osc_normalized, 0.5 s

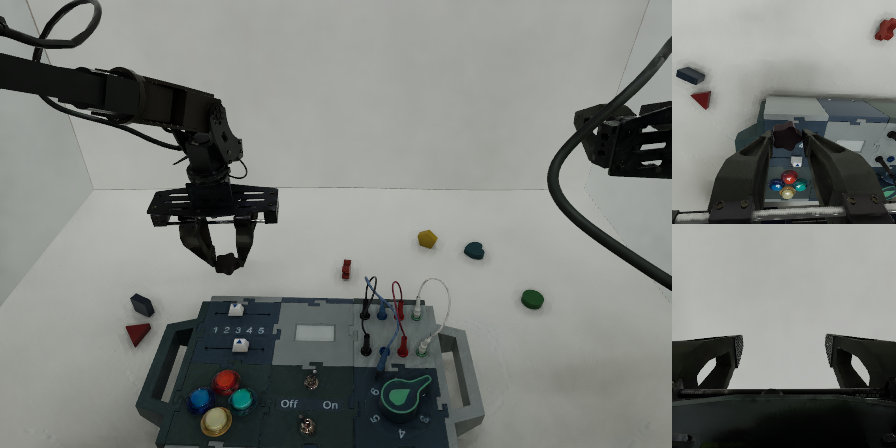R 301 -264 360, 96 13 -23, -14 99 -1, 67. L 334 160 150, 1 -1 -100, 0 -100 1, 30. Camera -109 29 564, 78 -2 -63, -3 -100 0

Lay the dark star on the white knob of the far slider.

[0.000, 0.000, 0.000, 0.000, 0.000, 0.000, -1.00, -0.123, -0.037, -0.065, 0.002, -0.009, -0.045, 0.40]
